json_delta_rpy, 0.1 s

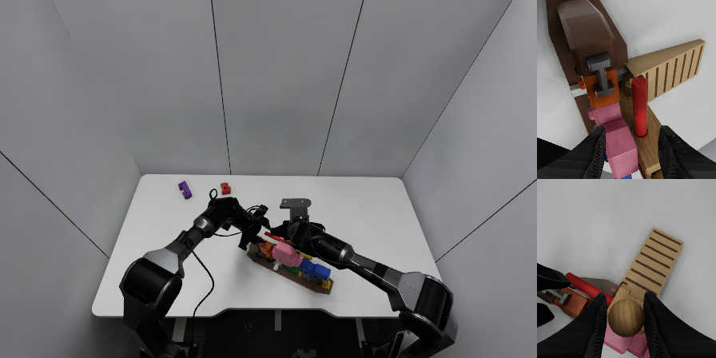R 316 -32 237, 58 3 -81, 7 -100 1, 23. L 327 52 168, 12 -51 -85, 80 -46 38, 34. Camera -101 59 970, 63 -2 -77, 0 -100 2

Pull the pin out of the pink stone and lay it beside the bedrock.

{"right": {"grip": 0.00}, "left": {"position": {"x": 2.3, "y": -1.7, "z": 0.2}, "rotation": {"roll": -0.2, "pitch": 0.5, "yaw": 0.6}}}
